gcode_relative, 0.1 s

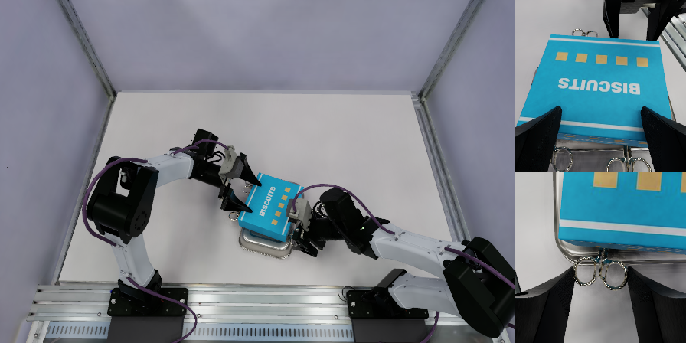R 169 -84 53, 20 74 -64, 96 -27 -2, 54. L 266 39 116, -27 -94 -21, -96 27 0, 81. Camera -180 18 965, 52 1 -85, 1 -100 -1

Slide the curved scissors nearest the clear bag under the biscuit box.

T1 G91 G1 X-2.1 Y-4.9 Z0.3 A0.2 B0.0 C0.1 S47.9
T2 G91 G1 X0.0 Y0.0 Z0.0 A0.0 B0.0 C0.0 S81.7
